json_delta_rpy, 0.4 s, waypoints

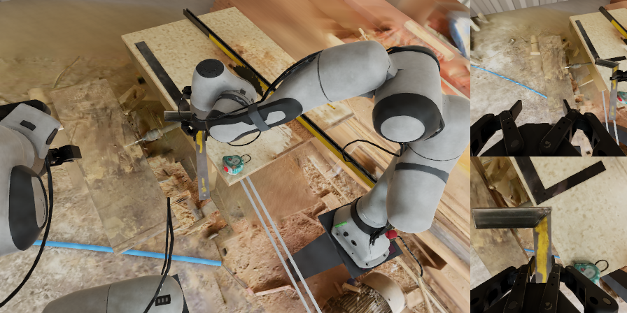R 462 47 150, 10 2 -100, -27 -96 -4, 36. L 344 449 397, 47 1 -88, -1 -100 -1, 88. Camera -75 253 992, 43 -30 -85, -39 -91 12

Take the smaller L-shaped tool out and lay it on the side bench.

{"right": {"position": {"x": -3.5, "y": 126.7, "z": -57.7}, "rotation": {"roll": -0.6, "pitch": -1.9, "yaw": 20.3}, "grip": 0.00}, "left": {"position": {"x": 0.0, "y": 0.0, "z": 0.2}, "grip": 1.00}}
